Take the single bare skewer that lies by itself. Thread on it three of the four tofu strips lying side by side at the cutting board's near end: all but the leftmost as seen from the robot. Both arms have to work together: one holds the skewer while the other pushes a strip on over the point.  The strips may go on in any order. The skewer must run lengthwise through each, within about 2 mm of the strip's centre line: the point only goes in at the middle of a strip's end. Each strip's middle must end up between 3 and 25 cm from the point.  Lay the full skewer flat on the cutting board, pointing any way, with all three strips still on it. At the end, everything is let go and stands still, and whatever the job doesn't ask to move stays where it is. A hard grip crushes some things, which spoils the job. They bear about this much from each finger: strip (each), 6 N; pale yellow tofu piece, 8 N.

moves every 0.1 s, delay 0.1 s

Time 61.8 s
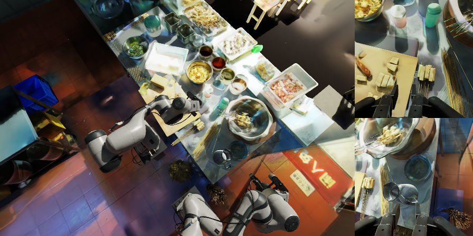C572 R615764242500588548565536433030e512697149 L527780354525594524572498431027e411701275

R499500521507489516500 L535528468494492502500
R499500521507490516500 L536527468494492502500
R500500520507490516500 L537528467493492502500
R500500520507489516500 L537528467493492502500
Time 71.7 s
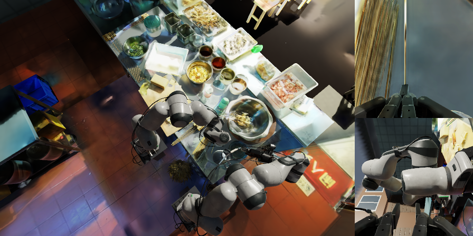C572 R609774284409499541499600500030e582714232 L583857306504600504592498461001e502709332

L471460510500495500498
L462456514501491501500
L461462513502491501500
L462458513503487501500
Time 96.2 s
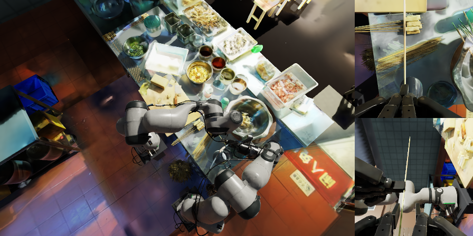C572 R575775299408500539500600500030e566698226 L571773309500600499586501552001e453683304

R498498500
hold
hold
R502502500
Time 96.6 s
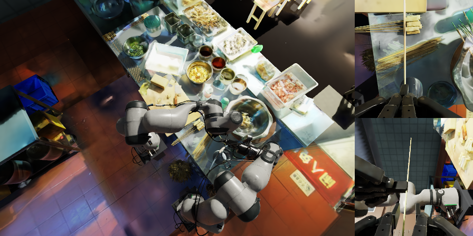C572 R574774299409500540500600500030e565697224 L571773309500600500586501552001e453683304

R502502500
R501501500
hold
hold
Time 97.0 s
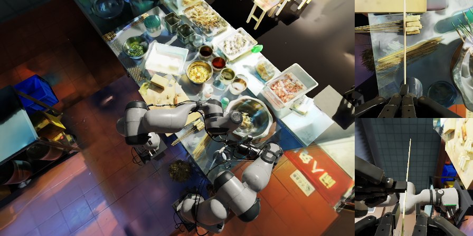C572 R574774299409500541500600500030e565697224 L571773309500600500586500552001e453683304

hold
hold
R501499500
R501497500
R501497500
R501497500
R501497500
R501497500
R501497500
R501497500
R500498500
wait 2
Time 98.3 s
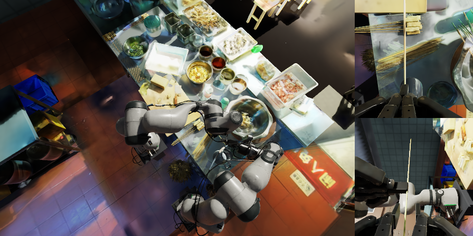C572 R575773300409501541500600500030e565697224 L571773309500600500586501552001e453683304

hold
R499497499501500501470
R499496499501500501470
R499496499501500501474
R499496499500500501484
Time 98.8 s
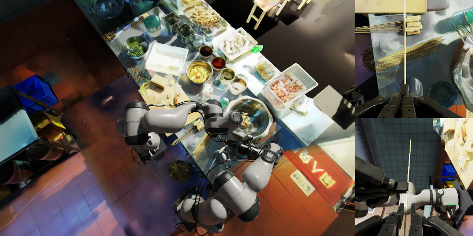C572 R575773300409500541500600500011e565697224 L571773309500600500586500552001e453683304

R499496499500500501494
R500498499
R500498499
R500498499
R500498499
R500498499
R500498499 L501501500500500500540
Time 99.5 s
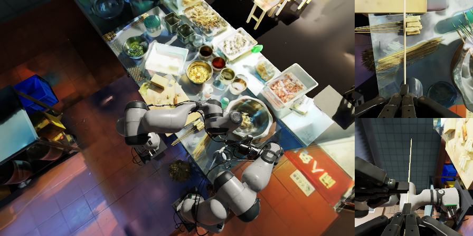C572 R574773300409500540500600500002e565697224 L571773309500600500586500552001e453683303

R500498499 L501501500500500500540
L501501500500500500540
L501501500500500500540
L501501500500500500540
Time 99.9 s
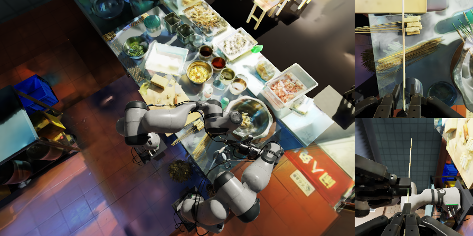C572 R574772300408500540499600500002e565696224 L571773309500600500586500552027e453683303

R501502500 L501501500500500500540
R500502500 L501500500500500500540
R500502500 L501500500500500500530
R499502500 L501500500500500500521
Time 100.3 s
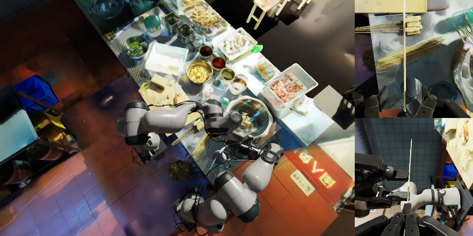C572 R575772299409500540499600500002e565696224 L571773309499600500586500552065e453683303

R499502500 L501500500500500500512
hold
hold
hold
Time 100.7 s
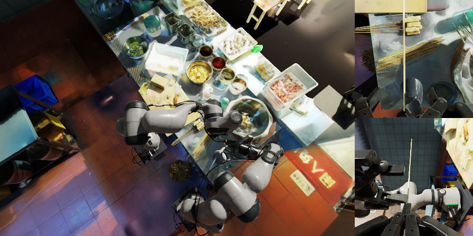C572 R574772299409499540499600499002e565696224 L571773309500600500586500552081e452683303

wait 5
L493483504500501500500
L485466507500503500500
L474463512499511500500
L463465514499520500500
L456476513498525499500
L452487510497528499500
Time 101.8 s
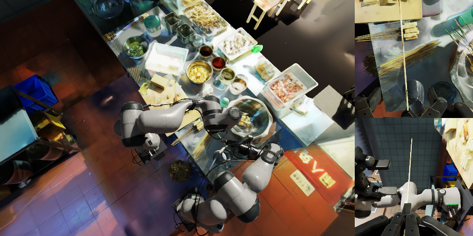C572 R574772299409499540499600499002e565696224 L567765314500600502590499543081e448683301

L449496508496529500500
L448500507496530500500
L449501507496530500500
L450501506495530499500
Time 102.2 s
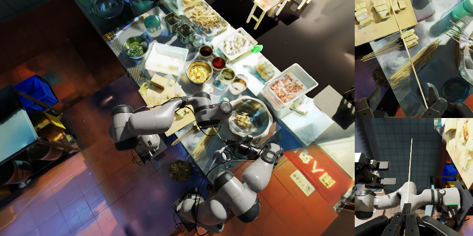C572 R574772299409500541499600500002e565696224 L556763320500600501599500517081e438684298

L450501505495530499500
L451502505495530499500
L451503505495530499500
L452504505495531499500
